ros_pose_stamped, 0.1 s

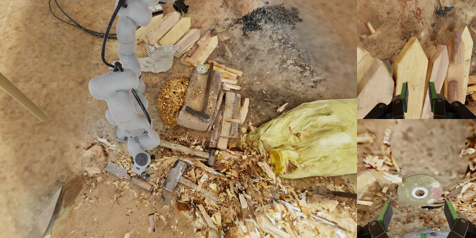R 63 -413 25, -7 27 -96, -97 -24 0, 88. L 405 674 282, 29 7 -95, 81 -56 21, 37. Camera 260 -875 1524, 3 45 -89, 100 -7 0
right_pose: {position: {x: 0.0630, y: -0.4125, z: 0.0252}, orientation: {x: -0.779, y: 0.611, z: 0.113, w: 0.087}}
right_gripper: {position: 0.0876}
left_pose: {position: {x: 0.4054, y: 0.6745, z: 0.2823}, orientation: {x: 0.869, y: 0.470, z: 0.147, w: 0.040}}
left_gripper: {position: 0.0368}

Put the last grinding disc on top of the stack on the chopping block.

right_pose: {position: {x: 0.0571, y: -0.4118, z: 0.0223}, orientation: {x: -0.786, y: 0.603, z: 0.111, w: 0.084}}
left_pose: {position: {x: 0.4055, y: 0.6745, z: 0.2825}, orientation: {x: 0.869, y: 0.470, z: 0.147, w: 0.040}}
left_gripper: {position: 0.0365}
